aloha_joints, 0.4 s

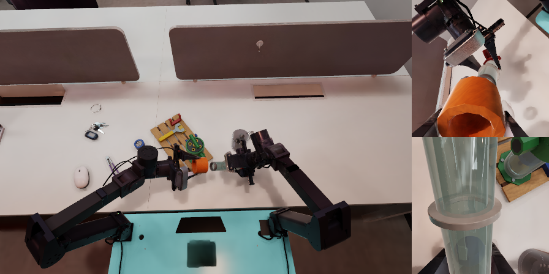R joints 19 69 50 -48 -29 -76, 221 -141 108, 12 56 -82, 97 11 21, 35. L joints -43 60 39 -1 32 67, 189 8 207, 19 -93 -32, -66 12 -74, 58. Camera -112 -27 968, 48 0 -88, -3 -100 -1
[-0.753, 1.051, 0.673, -0.012, 0.562, 1.175, 0.65, 0.327, 1.209, 0.872, -0.846, -0.509, -1.321, 0.40]

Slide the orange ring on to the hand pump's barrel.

[-0.775, 1.104, 0.662, 0.048, 0.548, 1.118, 0.19, 0.328, 1.216, 0.878, -0.836, -0.535, -1.320, 0.00]
